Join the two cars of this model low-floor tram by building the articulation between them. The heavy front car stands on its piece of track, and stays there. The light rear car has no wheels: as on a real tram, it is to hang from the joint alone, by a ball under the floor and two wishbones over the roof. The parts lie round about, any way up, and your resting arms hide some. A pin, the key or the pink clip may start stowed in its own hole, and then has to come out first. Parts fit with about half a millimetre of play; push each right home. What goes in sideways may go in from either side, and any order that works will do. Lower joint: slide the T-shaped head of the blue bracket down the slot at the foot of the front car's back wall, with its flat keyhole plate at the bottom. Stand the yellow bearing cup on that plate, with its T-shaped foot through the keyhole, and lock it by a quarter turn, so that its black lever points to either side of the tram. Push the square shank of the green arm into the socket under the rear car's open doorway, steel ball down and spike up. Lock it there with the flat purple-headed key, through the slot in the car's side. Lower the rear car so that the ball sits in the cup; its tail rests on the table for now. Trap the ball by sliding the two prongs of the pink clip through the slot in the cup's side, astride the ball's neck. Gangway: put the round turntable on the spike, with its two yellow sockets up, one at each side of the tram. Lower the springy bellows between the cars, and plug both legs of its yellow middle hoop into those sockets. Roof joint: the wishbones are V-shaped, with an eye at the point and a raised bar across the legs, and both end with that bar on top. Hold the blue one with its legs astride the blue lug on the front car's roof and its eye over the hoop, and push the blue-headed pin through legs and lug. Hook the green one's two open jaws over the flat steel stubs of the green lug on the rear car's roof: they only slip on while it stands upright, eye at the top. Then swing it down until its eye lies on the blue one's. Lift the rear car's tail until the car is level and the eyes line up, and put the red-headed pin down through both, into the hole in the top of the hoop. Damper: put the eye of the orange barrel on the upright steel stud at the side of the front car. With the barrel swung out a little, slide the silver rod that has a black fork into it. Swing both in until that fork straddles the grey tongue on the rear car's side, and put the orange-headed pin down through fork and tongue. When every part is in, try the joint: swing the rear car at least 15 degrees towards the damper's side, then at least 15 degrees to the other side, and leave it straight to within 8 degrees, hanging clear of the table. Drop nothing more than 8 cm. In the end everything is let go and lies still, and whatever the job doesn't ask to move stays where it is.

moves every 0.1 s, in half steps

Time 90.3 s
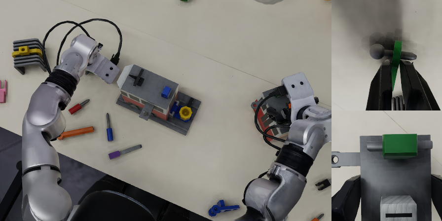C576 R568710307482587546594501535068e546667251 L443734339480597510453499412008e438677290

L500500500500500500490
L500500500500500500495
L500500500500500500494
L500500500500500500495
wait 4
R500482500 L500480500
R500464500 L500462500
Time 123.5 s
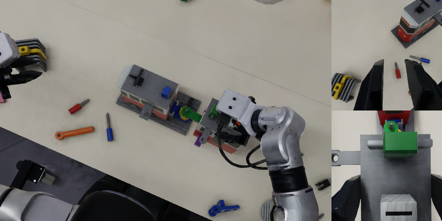C576 R530699295448583520544506590068e554663239 L434673316566568534547499412024e401659260

R499478513510498498490
R502476514510498498490
R501476513510498498490
R502476514512498497490
R503480512510500498490
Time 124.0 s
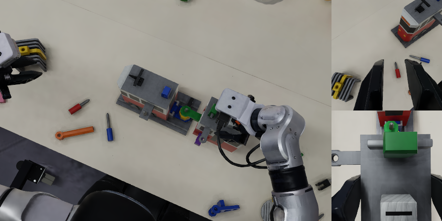C576 R530698295449583521543504590068e554662240 L434674316565568534547498412024e401659260

R501484508506500499490
R500490504
R499496503
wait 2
R500506500
R501512502
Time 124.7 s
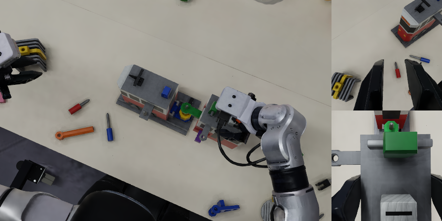C576 R530697296449583523543502590068e554662240 L434674316565568534547499412024e401659260

R503518501
R503524501500498500490
R503526501
R502526499499500498490
R502522499
